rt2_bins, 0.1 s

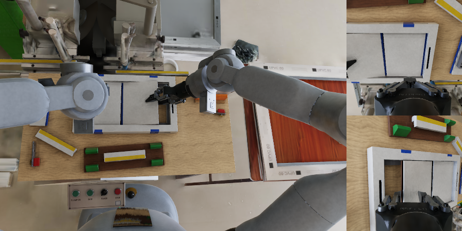R 423 -56 239, -2 59 -81, -3 81 59, 39. L 425 119 311, 37 2 -93, -5 100 0, 0. Camera 142 9 1068, 27 -15 -95, 0 -99 16

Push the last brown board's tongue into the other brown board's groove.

0 129 125 126 120 127 126 154 128 128 128 128 128 128 255
